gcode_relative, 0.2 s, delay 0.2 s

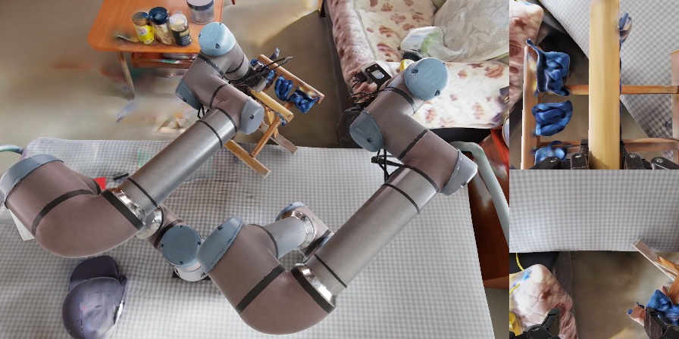R 375 -280 774, 48 2 -87, -2 100 2, 88. L 474 47 717, 34 -28 -90, -70 57 -44, 30. Camera -193 4 1435, 47 3 -88, 7 -100 0

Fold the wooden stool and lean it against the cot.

T2 G91 G1 X45.5 Y15.3 Z-18.1 A-0.6 B-1.2 C10.7 S0.0
